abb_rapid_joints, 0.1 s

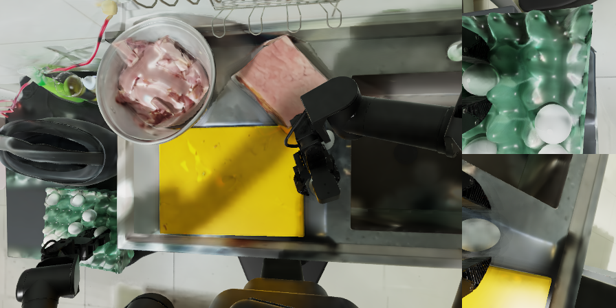R joints -83 -22 119 -89 -6 -46 76, 205 -93 215, -54 -20 -82, -34 94 0, 61. L joints 72 46 41 -97 -145 -37 27, 12 633 99, 12 3 -99, 3 100 4, 41. Camera 299 7 1081, -1 16 -99, 1 -99 -16
T_ROB_R: MoveAbsJ [-83.4,-22.0,119.4,-88.7,-6.0,-46.1,76.2], vmax, fine, tool0;
T_ROB_R: g_MoveTo 60.9;
T_ROB_L: MoveAbsJ [72.4,46.2,40.5,-96.5,-144.8,-36.7,27.0], vmax, fine, tool0;
T_ROB_L: g_MoveTo 41.1;

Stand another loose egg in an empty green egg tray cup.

T_ROB_R: MoveAbsJ [-83.4,-21.8,119.5,-88.5,-5.9,-46.4,76.2], vmax, fine, tool0;
T_ROB_R: g_MoveTo 55.7;
T_ROB_L: MoveAbsJ [72.5,46.0,40.5,-96.4,-144.9,-36.0,27.1], vmax, fine, tool0;
T_ROB_L: g_MoveTo 62.1;
